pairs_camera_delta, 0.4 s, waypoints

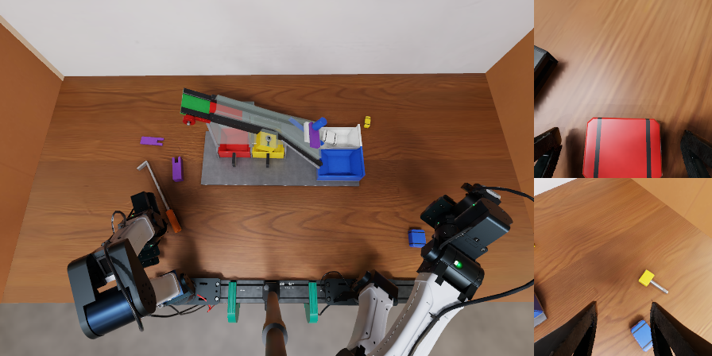R 433 66 660, 51 -35 79, 76 61 -22, 41. L -399 222 850, -58 50 64, -41 -86 30, 91. Camera 891, -1 -32 -95

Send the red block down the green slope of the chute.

R: position x=+0 y=+0 z=+0 rotation rx=+0.0 ry=+0.0 rz=+0.1 grip=+1 | L: position x=+1 y=-1 z=+0 rotation rx=+0.5 ry=+0.0 rz=+0.0 grip=-63
